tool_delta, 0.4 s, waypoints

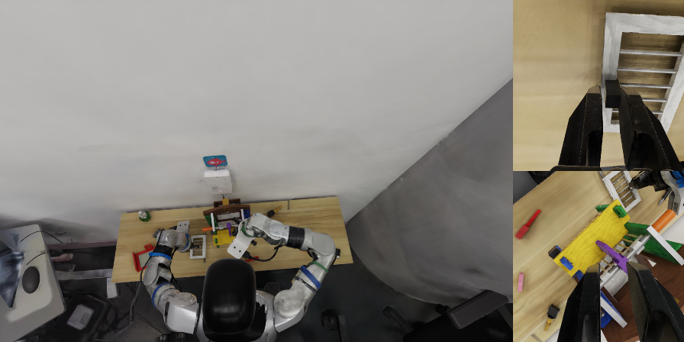R -49 938 203, -42 91 1, -80 -38 47, 17. L -253 1179 207, 9 100 1, 100 -9 5, 10. Camera 1205, 2 90 43, 100 -2 0

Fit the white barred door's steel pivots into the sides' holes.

R500500500500500500501 L500500503500500500490
